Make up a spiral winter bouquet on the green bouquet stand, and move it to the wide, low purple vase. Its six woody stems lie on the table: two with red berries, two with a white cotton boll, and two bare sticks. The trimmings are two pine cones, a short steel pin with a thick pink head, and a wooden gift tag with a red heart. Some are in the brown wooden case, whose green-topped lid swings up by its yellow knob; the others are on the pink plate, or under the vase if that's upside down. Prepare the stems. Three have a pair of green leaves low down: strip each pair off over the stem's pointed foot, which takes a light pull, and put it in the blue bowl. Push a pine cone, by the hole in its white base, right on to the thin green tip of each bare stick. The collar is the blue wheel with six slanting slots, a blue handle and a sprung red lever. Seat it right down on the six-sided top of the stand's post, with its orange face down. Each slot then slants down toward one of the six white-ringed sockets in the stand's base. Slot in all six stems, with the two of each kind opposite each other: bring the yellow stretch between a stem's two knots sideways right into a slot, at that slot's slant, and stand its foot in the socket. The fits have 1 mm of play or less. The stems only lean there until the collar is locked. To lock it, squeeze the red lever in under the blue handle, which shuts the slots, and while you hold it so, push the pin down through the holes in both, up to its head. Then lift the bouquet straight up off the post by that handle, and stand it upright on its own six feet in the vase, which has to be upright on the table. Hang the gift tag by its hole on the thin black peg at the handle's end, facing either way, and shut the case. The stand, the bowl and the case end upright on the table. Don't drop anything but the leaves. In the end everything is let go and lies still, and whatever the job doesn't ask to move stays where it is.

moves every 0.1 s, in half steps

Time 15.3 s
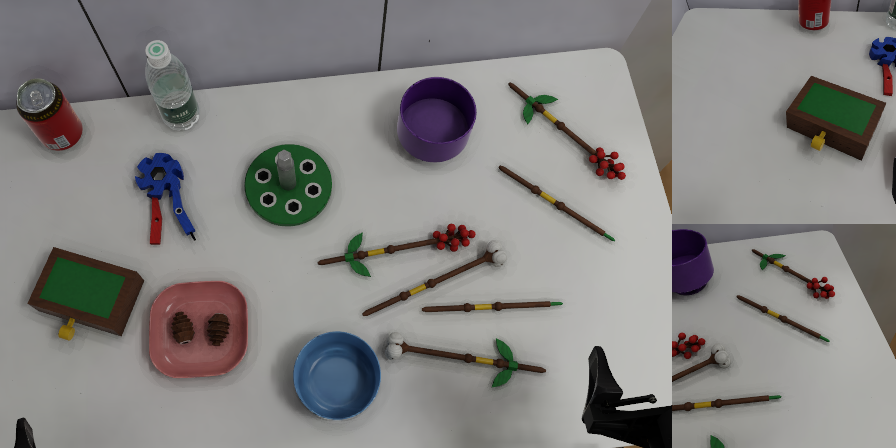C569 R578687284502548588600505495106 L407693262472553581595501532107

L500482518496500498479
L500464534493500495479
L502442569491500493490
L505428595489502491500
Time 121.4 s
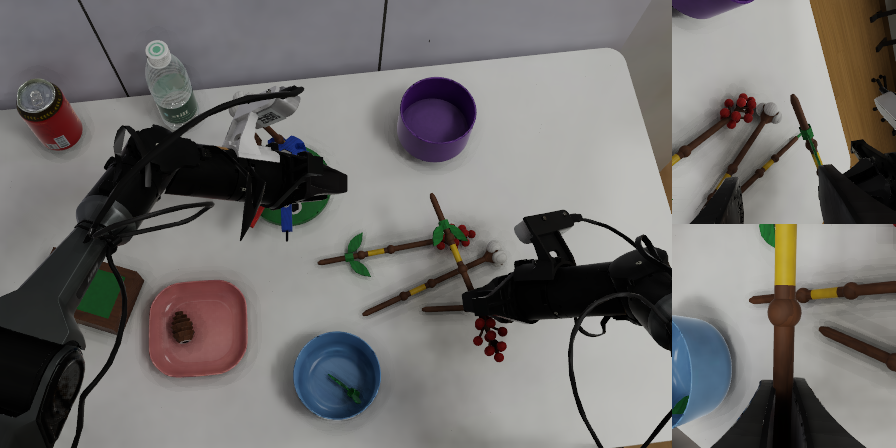C569 R539728307433573513573561531007 L500707337582556513557419485037

R482496449497506510494 L552506486489496505500
R481500441497510512494 L555514476485496504500
R477502427494512513494 L566516468481496504500
R480504433495510511494 L568528456479498506500
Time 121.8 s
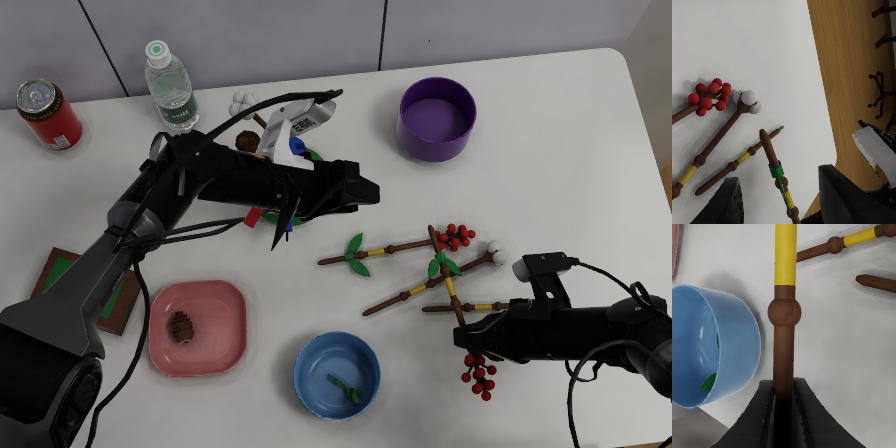C569 R535729296430570515571566523007 L510706332582557509558419492037

R484502448495508509494 L565536449475498507500
R489502458497506508494 L557542448475498509500
R493498477501502506494 L546550449476498511500
R495494491 L536554454480498514500
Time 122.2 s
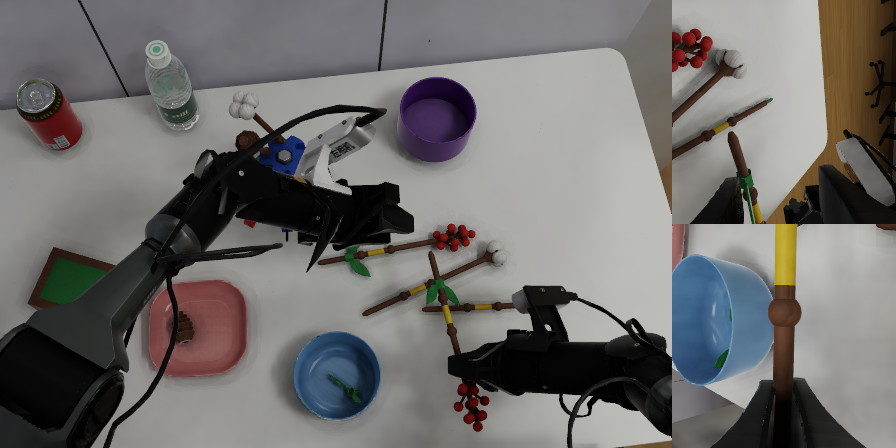C569 R534730289429568515570569517007 L519710324580560501560420502037

R496492502 L527554459482498512500
R498492504 L520552466484498512500
R498492502 L515544474487498510500
R498492502 L511542479489498511500
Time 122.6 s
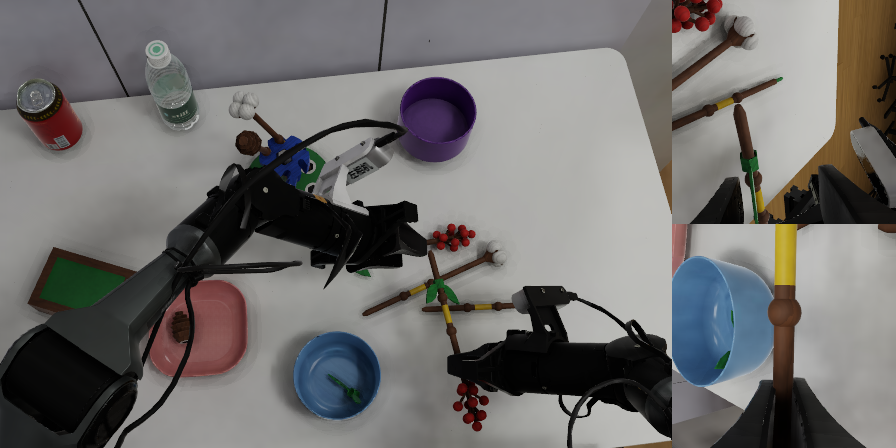C569 R534730289429568516570569518007 L522714319578563497563423508037

R498494502 L508540481491498509500
R498494500 L506538483493498509500
R498494500 L506536485495498509500
R498496500 L506536485495500509500
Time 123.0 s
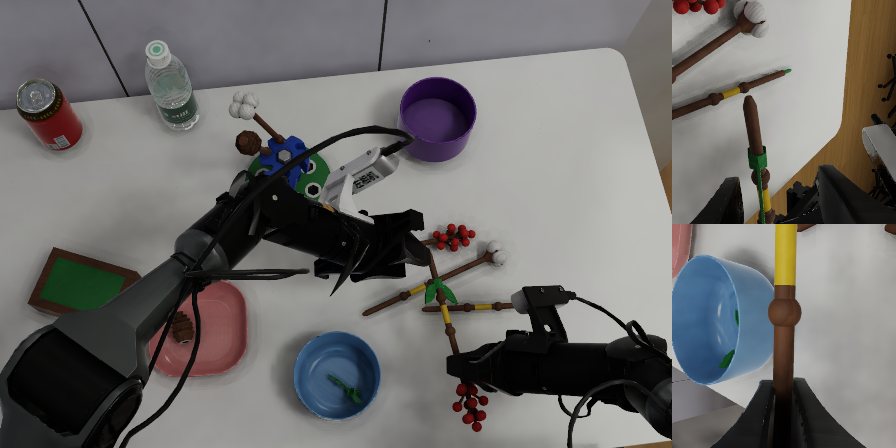C569 R533729289428567516569570519007 L523716316576565495565425511037

L506536485495500509500
L504536484495500507500
L503532490495500505500
L501528494497500506500
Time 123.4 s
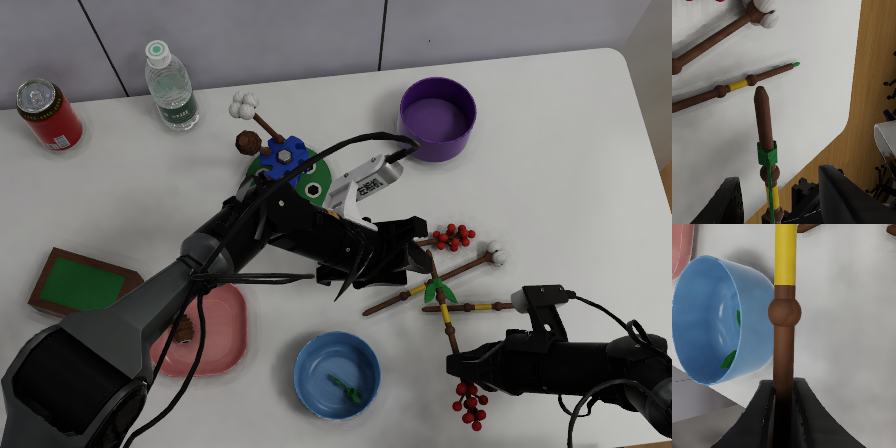C569 R533729289428567516569570519007 L524718314575566493567426513037

L500524496
L500520496
L500520496
L500520496
L500518496
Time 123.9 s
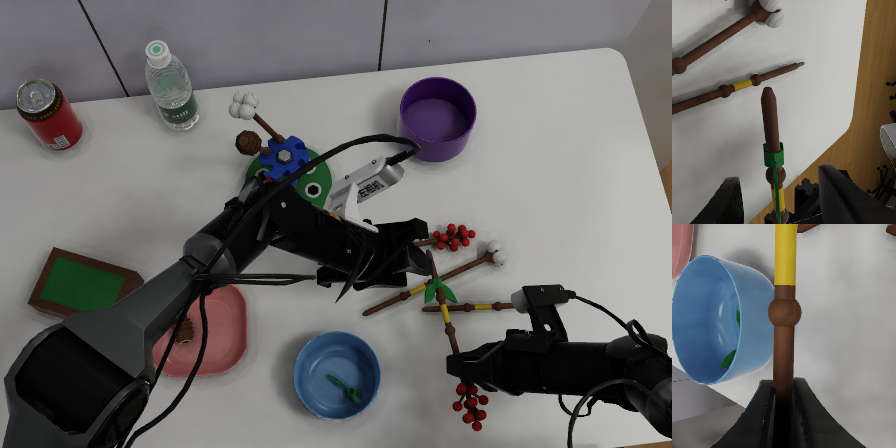C569 R533729289428567516569570519007 L524720314574567493567427513037

L500514498
L500506500
L500502500
hold
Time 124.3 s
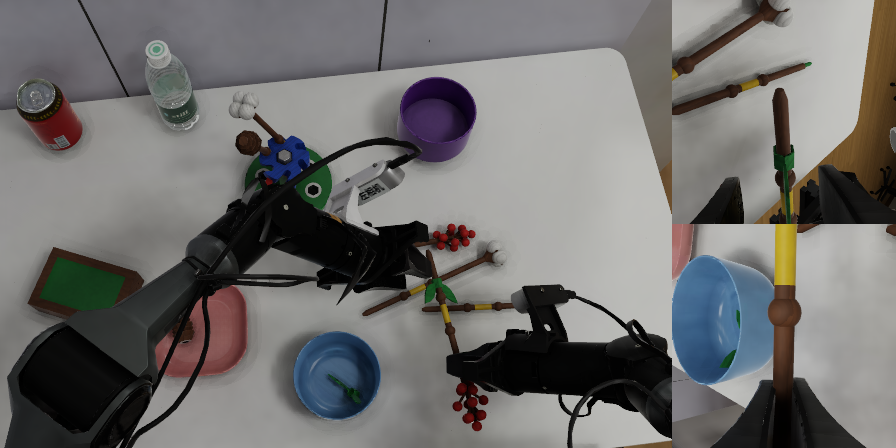C569 R533729289428567516569570519007 L524721314573568493568428513037

hold
L508502501
L514504500502500498500
L524510499
L530514502
L536514502
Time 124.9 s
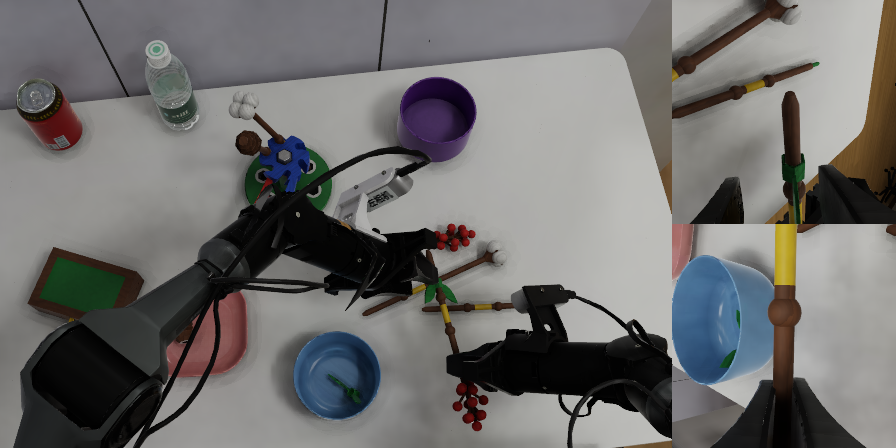C569 R533729289428567516569570519007 L526724313572569493569429513037

L538512503503502494500
L534506504503502494500
L530502506503502494500
L519496506
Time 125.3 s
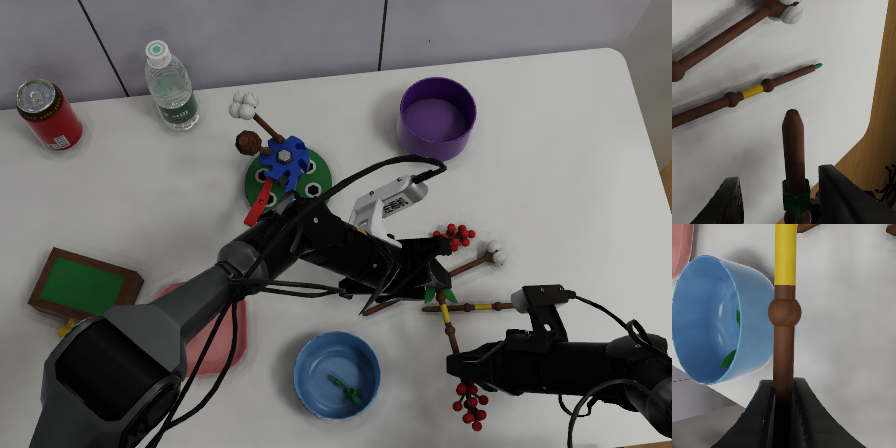C569 R533729289428567516569570519007 L531728312572569492569429512037

L513490506
L509488507
L507486507
L507488505502500496464
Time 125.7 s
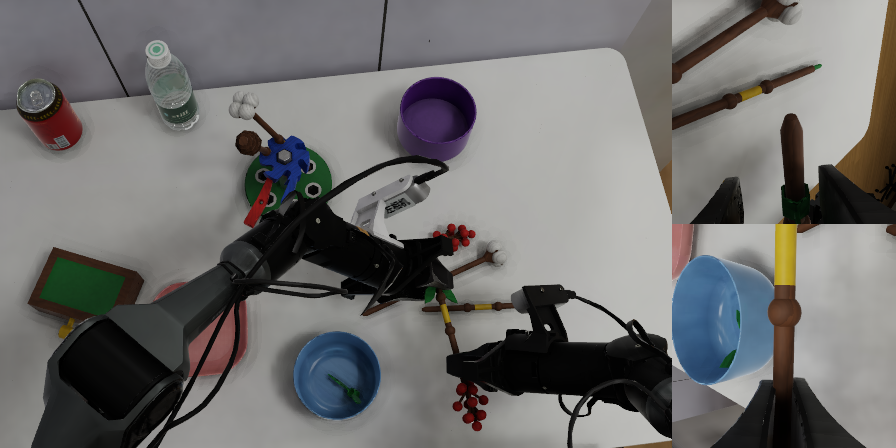C569 R533729289428567516569570519007 L531728312572568492569429512037

L507488505502500496464
L505490505502500496480
L500496504502500498491
L500496504502500498491
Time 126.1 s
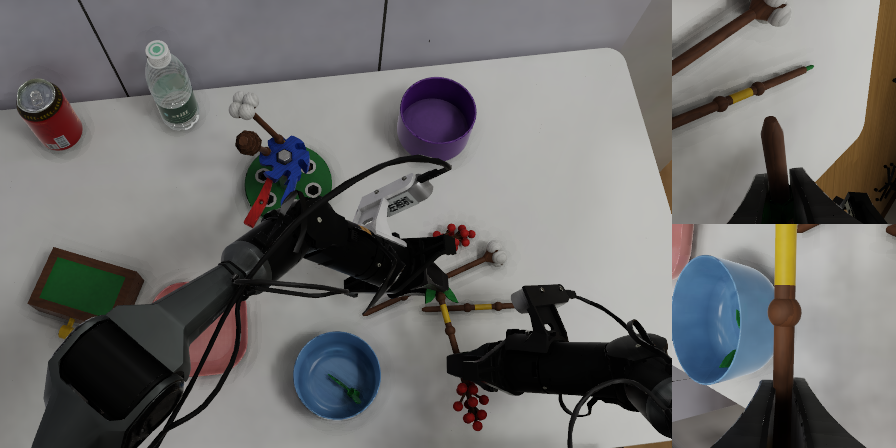C569 R533729289428567516569570520007 L532727313573568493568427511010

L500496504500498500491
hold
hold
hold
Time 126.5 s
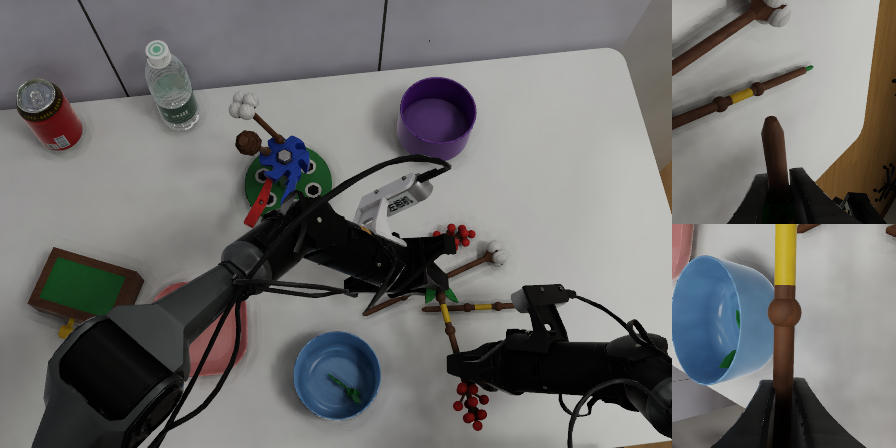C569 R533729289428567516569570520007 L532727313573568493568427511010

hold
L497498510
L494498515
L491496527
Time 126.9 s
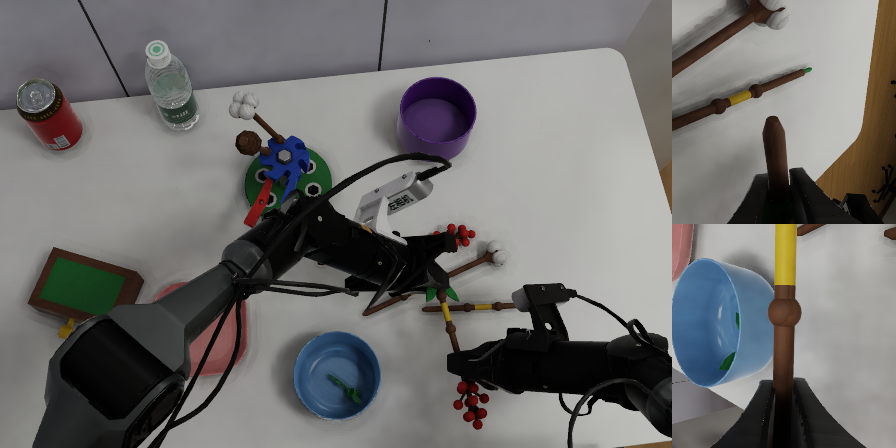C569 R533729290428567516569570519007 L532727313574567492568427512010

L490496537
L486496547
R500502496 L484496550
R500502496 L488498537
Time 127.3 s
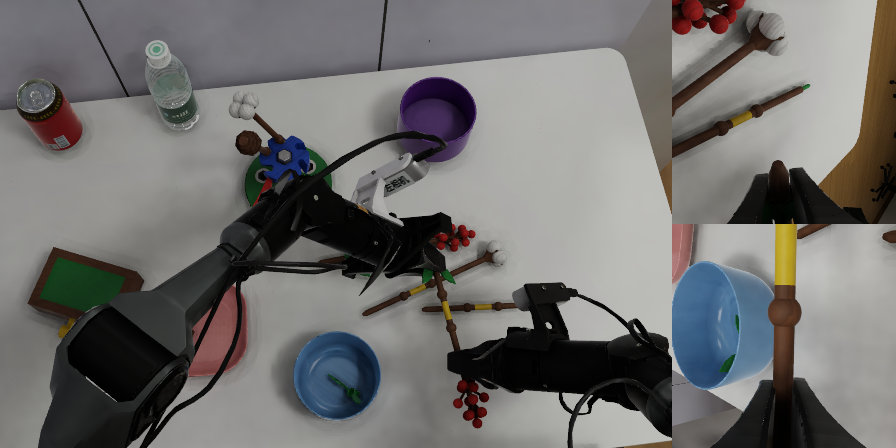C569 R534729290428567517569569519007 L531727319574567492567427512010

R498502496 L488498531
R498502496 L491498525
R500502496 L491500525
L489500525
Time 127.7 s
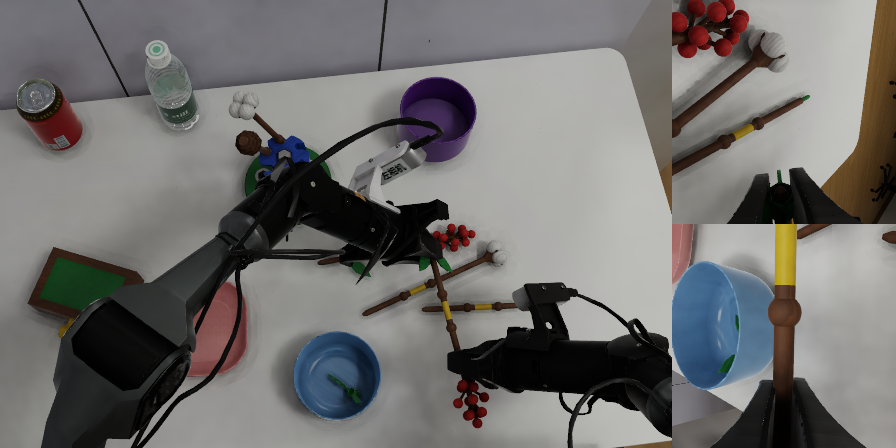C569 R534729290428567517569569519007 L531726323574567492568427512010

L492500519
L492500517
L492500515
L493506511
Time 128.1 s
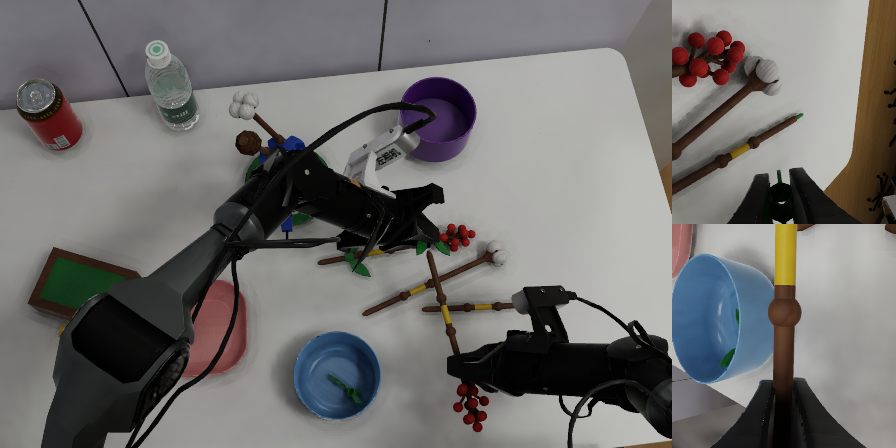C569 R533729289428567516569570519007 L530725328575566495566426512010

R500498504 L492510503
R500498504 L492512497496504503491
R500498504 L495512493496504503491
R500498504 L495510491498504504491
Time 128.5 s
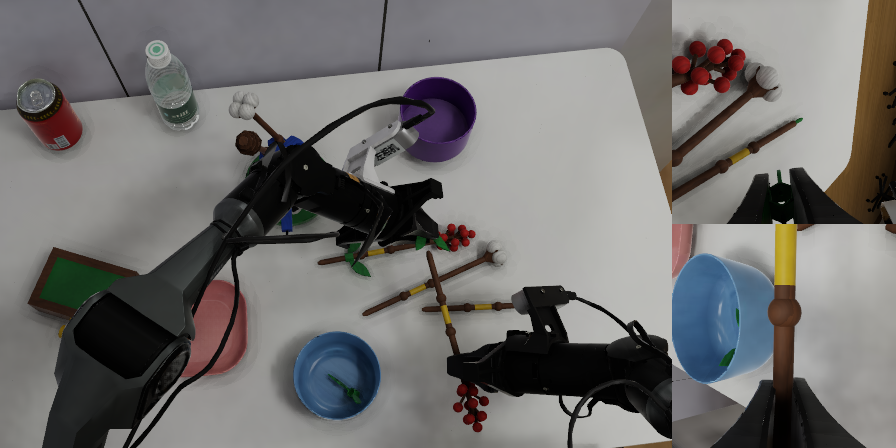C569 R533729289428567516569570519007 L530725329575566495566426512010

R502498504 L493512491498504504491
R502498504 L493512491498504504491
R502498504 L495510491
L497508494
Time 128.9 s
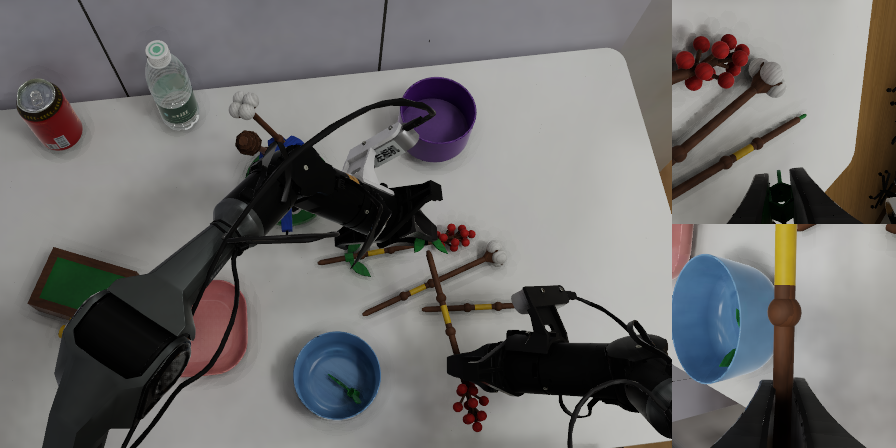C569 R533729289428567516569570519007 L529725328574567494567427512011

L498506498
L498504498
hold
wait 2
L498482500508498503491
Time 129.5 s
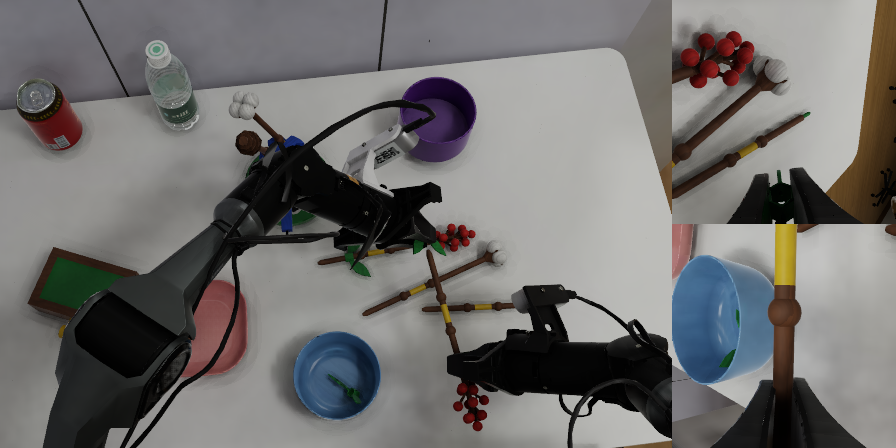C569 R533729289428567516569570519007 L529726328573567493568427512011

L494462499515498506491
L488444478515500510491
L487430456515504512491
L492442453509506511491
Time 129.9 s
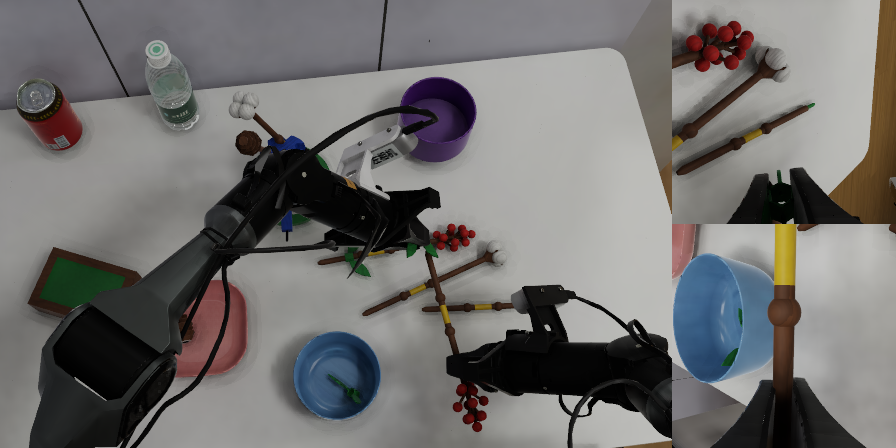C569 R533729289427567515569570520007 L526719324569572497572431507011

L487466440498508514491
L481488425488508517491
L476498419482508518491
R498494516496506502494 L472508418481506522491
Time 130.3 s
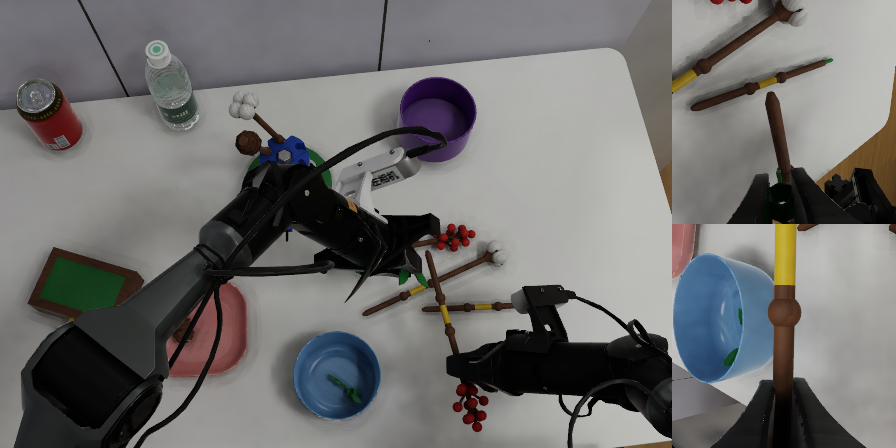C569 R533729289427567516569570519007 L522718314561578489579439508011

R496484530492510503494 L467516422483504524491
R493480537489512505494 L466520427483502524491
R490476547485516508494 L462526431487500527491
R487472555480518512494 L458530434488500529491
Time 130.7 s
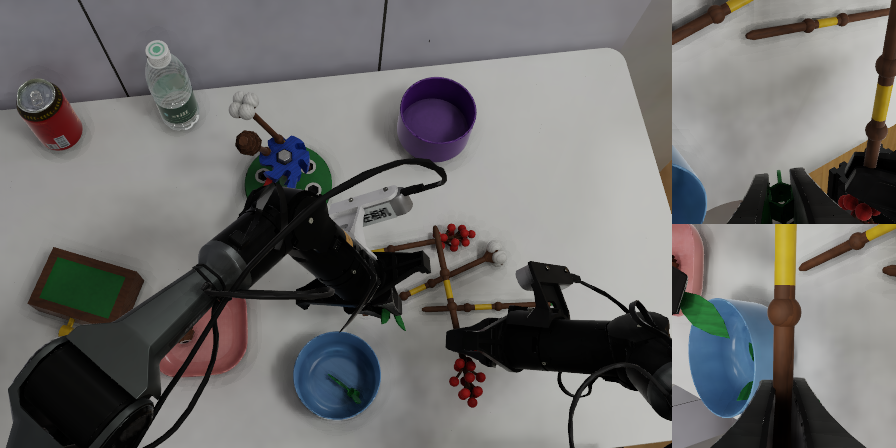C569 R533725296427566519569572512007 L516722303551584481586451512011

R487468559478518514494 L455532438490500529491
R485466561474520515494 L453534442490500529491
R483464560474520515494 L448534443490500529491
R481468554474518515494 L450532446492502529491
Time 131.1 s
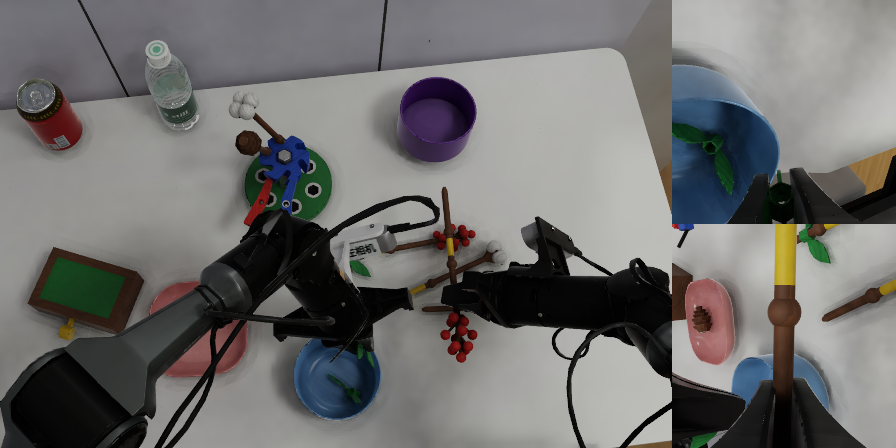C569 R531718309425563522563577494007 L506729292533591475594469515011

R479468556472518515494 L453528452495502526491
R477466560468520516494 L459524459495500524491
R480474548472516513494 L469516470498500516491
R478474550470518515494 L484506482499500510491
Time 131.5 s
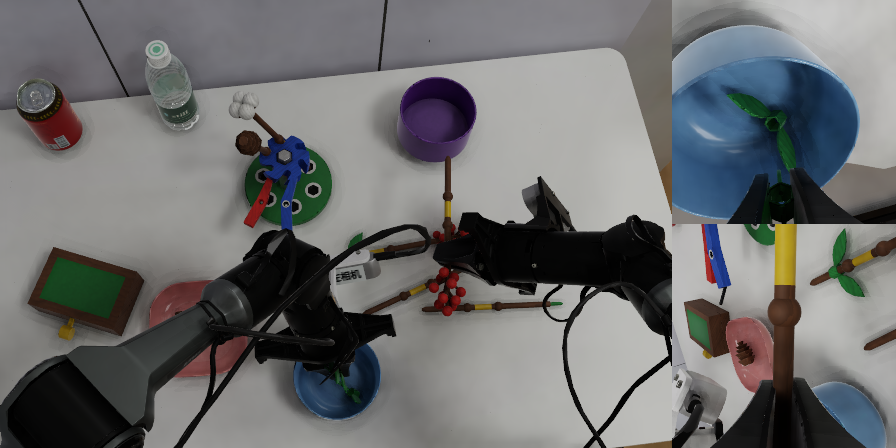C569 R529712320423560523555580476007 L499734287522593471597482515011

R473472553468518516494 L495498491
R477480540472514513494 L500494496
R475480543470514513494 L502494496502502500531
R470478549466516514494 L502492496502502498531
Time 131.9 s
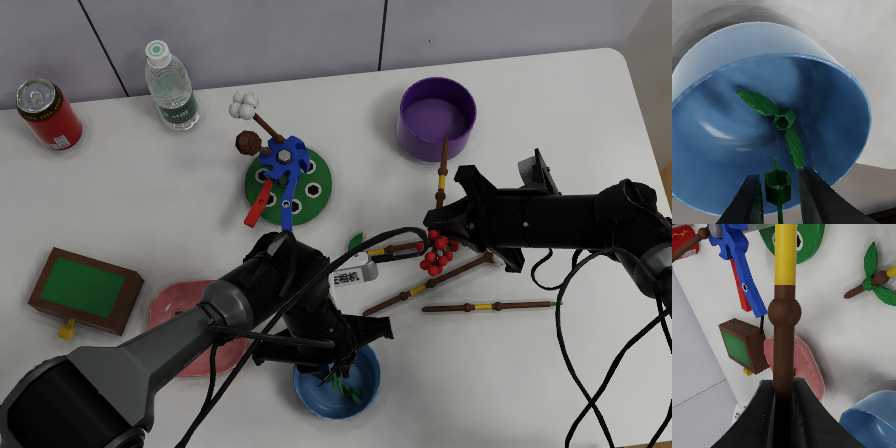C569 R525708329421558523546579459007 L499734286521594471597483515028

R463472558460518517494 L504492497502502498522
R459472559457520519494 L502494496
R455474557456520517494 L502498496
R453476555454520517494
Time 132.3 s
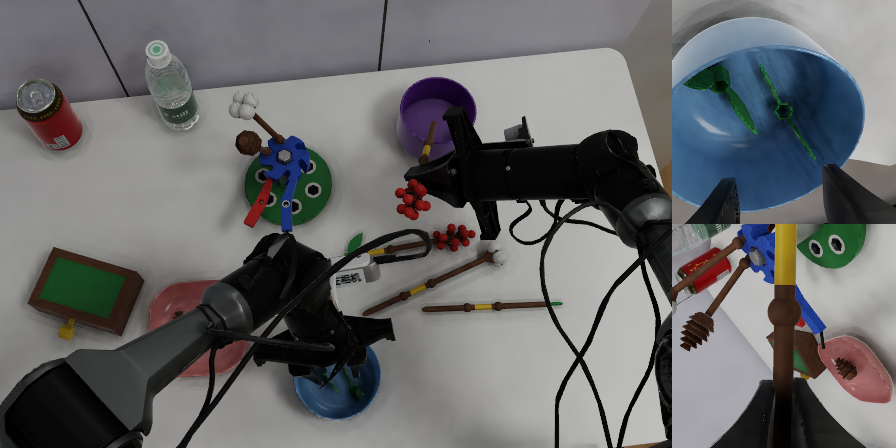C569 R519702340419555521532572438007 L499733286521594472597483515040

R453480555454520515494 L496498514510502501500
R451484555454520515494 L492496531518504502500
R451490555454520513494 L486492553530508504540
R451494555454520513494 L480488566538510505540
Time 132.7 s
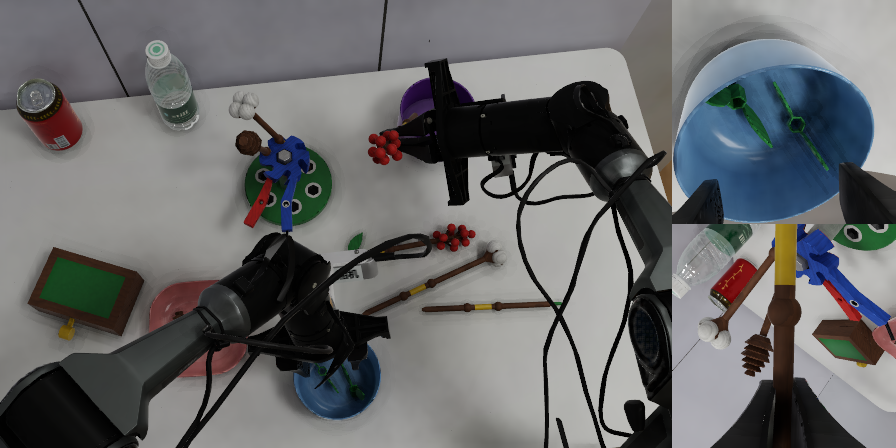C569 R513698349417553519520559422007 L497733288518596477598484510055

R453502555454522511494 L477484576544514505530
R455508555455524509494 L475482578545516507511
R458516551455524509494 L473482577545518509500
R458524549455524507494 L473480575545520511500
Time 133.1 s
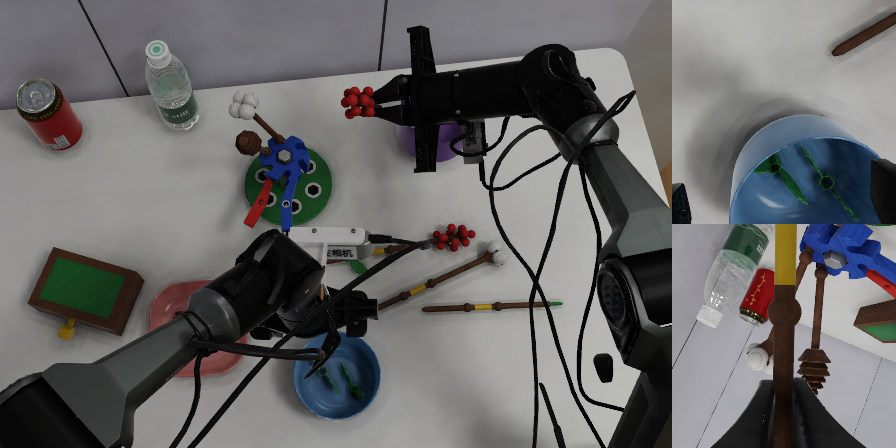C569 R505698361417553518503537407007 L492730301511599501599489497085

R459532543455524507494 L473480573545522511500
R457536539453524506494 L473478571543522513500
R456542531453522504494 L476478570543524513500
R457546525451520504494 L478476568541524513500
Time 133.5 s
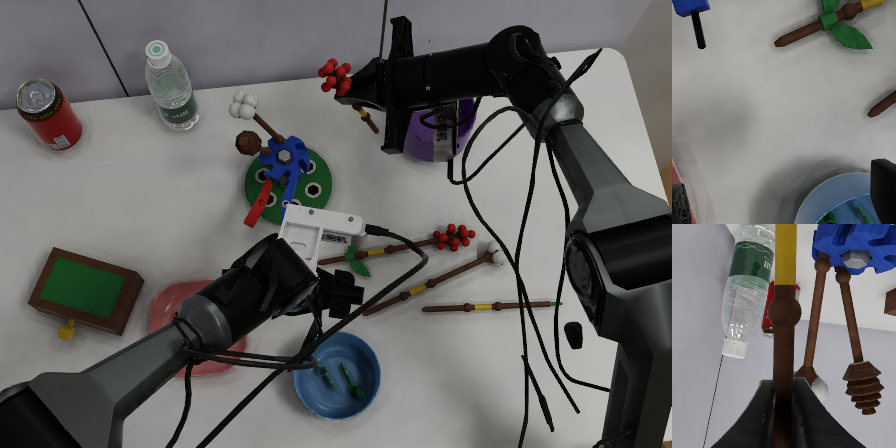C569 R499703367417554516491517402007 L487727311505598520599498485085

R456550517451518504494 L482476564541526515500
R454552511451518504494 L486474563539528515500
R453556504451518502494 L491472561539530515500
R452556500451516502494 L495470560537530514500
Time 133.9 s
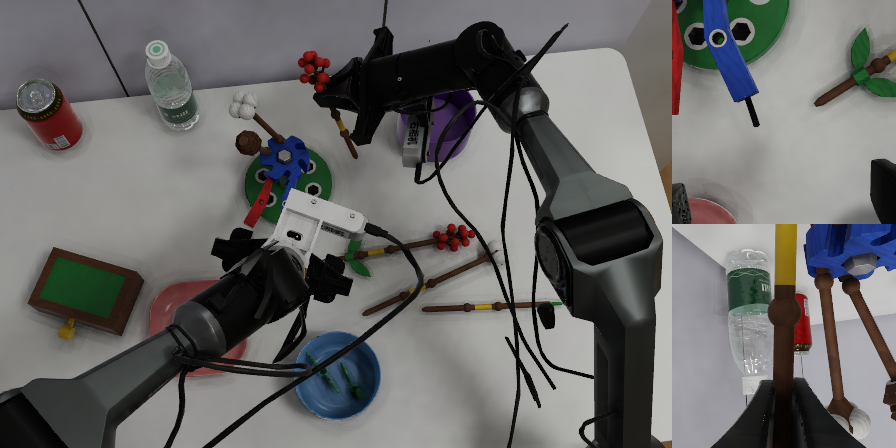C569 R492711370418556511479488403007 L483723321500591542595513470085

R458550495458514501494 L500468554536532516500
R467542492466510500494 L502468551534534516500
R479528491478506499494 L509468545532534516500
R487516494488502501494 L511470540529532514500
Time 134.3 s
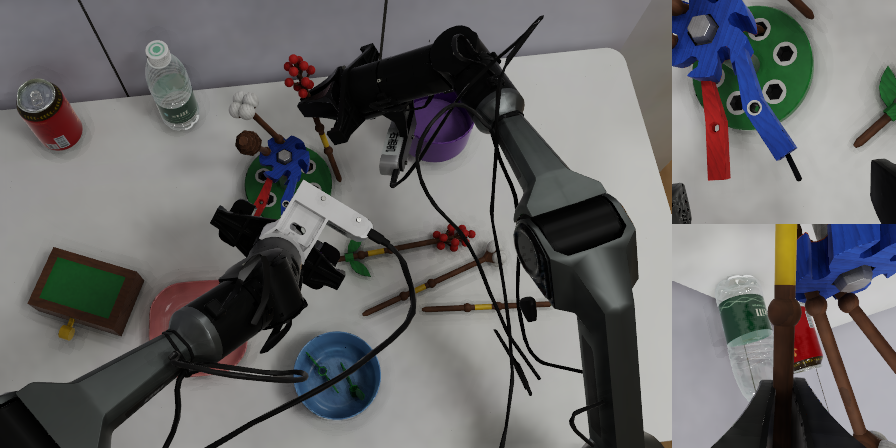C569 R488717370419558507473473408007 L483719329500582557586529458085

R493508495494500499494 L513476530523524511500
R495506493 L513480524519522508500
R495508493 L514482520517520508500
R493508493 L514482518515520506500
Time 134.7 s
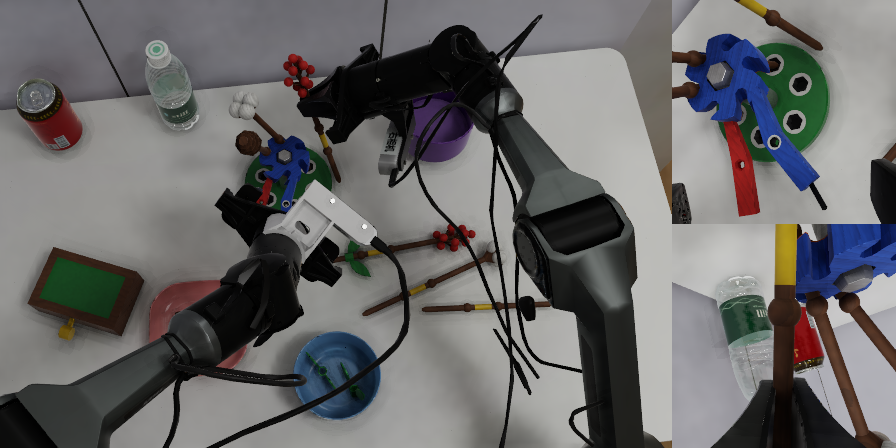C569 R487717370419558507472473408007 L484716333502576565579539452085

R495506493 L514482516515518506500
R497506496 L514482516513518506500
L516484514513520506500
L515488512510516503500
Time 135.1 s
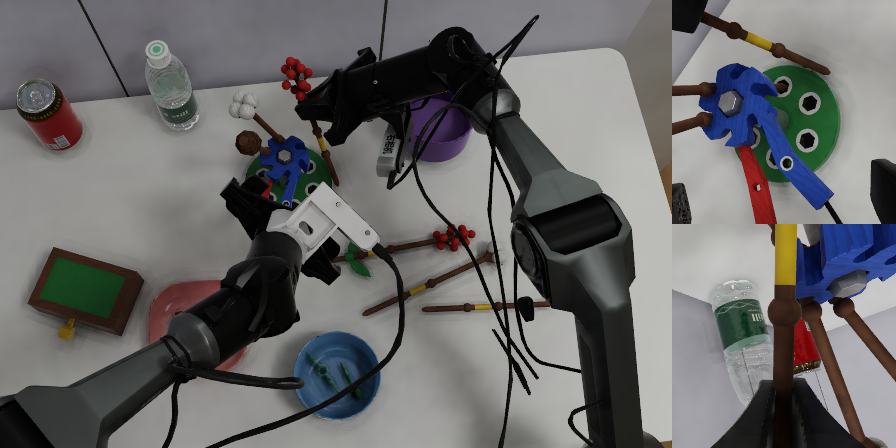C569 R487718369419558506473471408007 L485714335505572569572545447085

L511490507508510501500
L507494505504506500500
L506496503
L506496503
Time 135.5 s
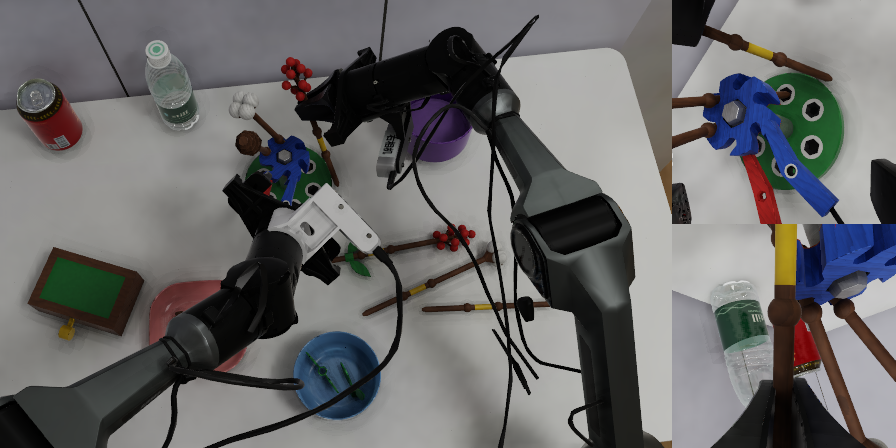C569 R487718369419558506473471408007 L486713335506571570570547446085

L506496503
L506498503
L504498502
hold
